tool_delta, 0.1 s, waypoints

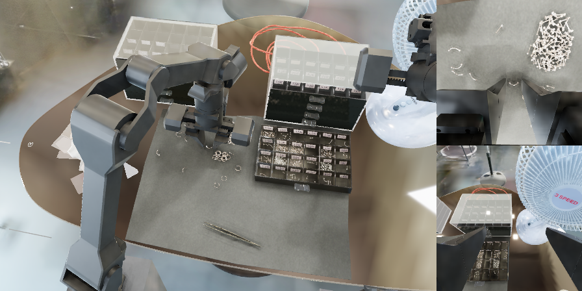R 306 426 430, 13 64 76, 99 0 -17, 85. L -20 690 471, -2 100 -2, 97 1 -24, 22. Camera 702, 0 83 56, 100 0 0

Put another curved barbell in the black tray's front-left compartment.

R500500500 L500500502500500499492
